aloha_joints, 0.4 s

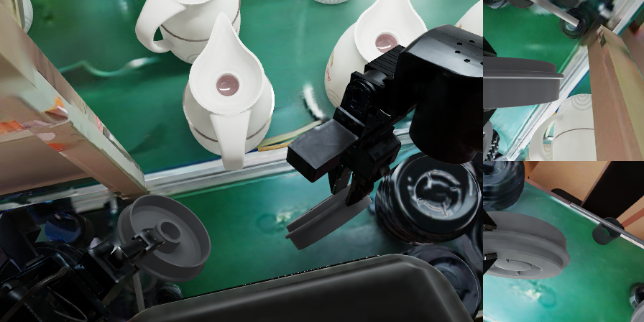R joints -50 -58 80 -125 0 37 83, 254 -172 210, -44 14 -89, 82 47 -33, 20. L joints 38 23 8 -136 119 45 61, 227 134 206, 33 -51 -80, 44 -67 61, 42. Camera 149 9 938, 24 -5 -97, -20 -98 0
[0.667, 0.401, 0.136, -2.375, 2.075, 0.789, 1.069, 0.39, -0.874, -1.008, 1.391, -2.185, 0.006, 0.649, 1.443, 0.19]

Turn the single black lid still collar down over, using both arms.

[0.667, 0.401, 0.136, -2.375, 2.075, 0.789, 1.069, 0.00, -0.895, -1.029, 1.349, -2.161, -0.068, 0.646, 1.495, 0.00]
